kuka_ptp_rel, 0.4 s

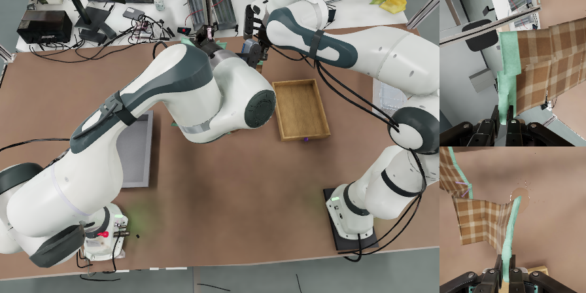R joints 56 2 -22 -102 9 114 -51, 502 -156 393, 7 20 -98, 99 -16 3, 12. L joints 25 -23 -87 -84 42 92 33, 333 62 663, 84 33 -43, -51 24 -82, 12. Camera -183 30 1201, 38 -2 -92, -8 -100 -1

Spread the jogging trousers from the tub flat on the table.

R: PTP_REL {A1 -1.70, A2 4.42, A3 -0.20, A4 10.81, A5 1.45, A6 -6.46, A7 -4.23}
R: GRIP(0.0)
L: PTP_REL {A1 3.93, A2 3.13, A3 -0.33, A4 -0.60, A5 -1.78, A6 3.06, A7 -0.10}
L: GRIP(0.2)
